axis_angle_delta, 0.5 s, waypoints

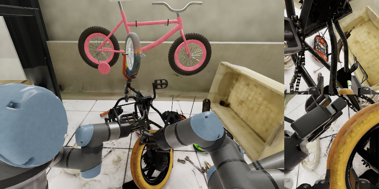R 312 -98 244, 54 45 -71, -16 -77 -62, 35. L 453 -116 228, 47 -81 -34, -43 -55 71, 48. Camera -127 -11 705, 88 -15 -45, -17 -99 0

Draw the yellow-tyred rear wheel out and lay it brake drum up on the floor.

right position: 0.0 0.7 -1.2; rotation: -0.05 -0.85 -0.52 5.0; gripper: 4.9
left position: -1.9 1.8 2.7; rotation: -0.01 -0.32 -0.95 0.1; gripper: 4.8
